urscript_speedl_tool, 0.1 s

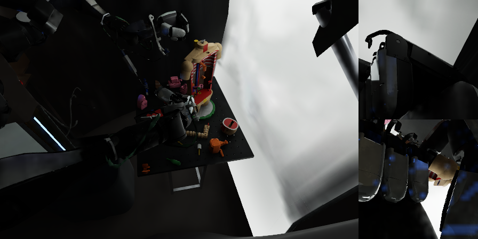R -66 393 466, -28 -42 86, -52 -69 -50, 0, tips 52 90 69, 52 66 74, 28 80 14, 41 79 -2, 54 79 -14. L 17 314 725, 59 -45 -67, 72 -8 69, 4, tips 39 -88 70, 38 -58 71, 23 -73 15, 37 -72 0, 53 -72 -12. Camera 630, -1 76 65, 100 2 0

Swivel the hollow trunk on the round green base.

speedl(in_tool([-0.136, -0.073, 0.017, 0.04, -0.56, -0.15]), a=5) # right
rq_move(255) # right
set_thumb([0.000, 0.000, 0.000]) # right
set_index([0.000, 0.000, 0.000]) # right
set_middle([0.000, 0.000, 0.000]) # right
set_ring([0.000, 0.000, 0.000]) # right
set_little([0.000, 0.000, 0.000]) # right
speedl(in_tool([0.000, 0.000, 0.000, 0.00, 0.00, 0.00]), a=5) # left
rq_move(229) # left
set_thumb([0.000, 0.000, 0.000]) # left
set_index([0.000, 0.000, 0.000]) # left
set_middle([0.000, 0.000, 0.000]) # left
set_ring([0.000, 0.000, 0.000]) # left
set_little([0.000, 0.000, 0.000]) # left
